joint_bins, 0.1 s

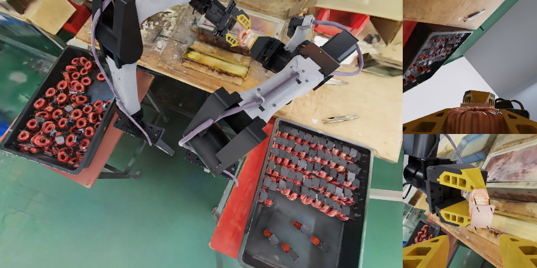R joints -28 81 68 -50 -70 -20, 330 -168 263, 58 75 -30, 47 -62 -63, 42. L joints -17 114 100 -48 69 -76, 381 -105 231, -10 -94 -33, 70 -30 64, 36. Camera -77 -168 654, 23 12 -96, 41 -91 -1

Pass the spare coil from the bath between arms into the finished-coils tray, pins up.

127 129 126 132 130 131 113 128 129 130 126 127 129 0
